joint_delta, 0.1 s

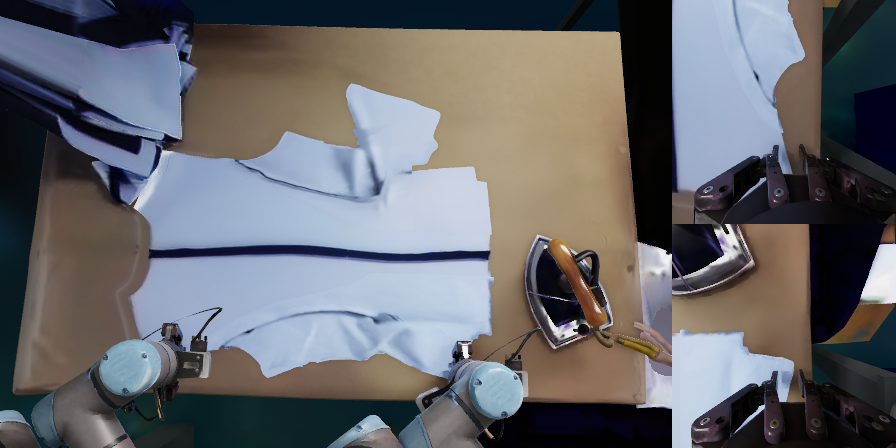R joints 39 -111 158 -137 -91 -139, 237 -390 27, 0 0 -100, -100 2 0, 35. L joints 34 -97 149 -143 -91 -144, 268 139 26, -1 1 -100, -100 4 1, 35. Camera 322 -143 1250, 17 -1 -99, 0 -100 2

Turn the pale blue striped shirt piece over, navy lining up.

R497504503496499501499 L498503503492500498501
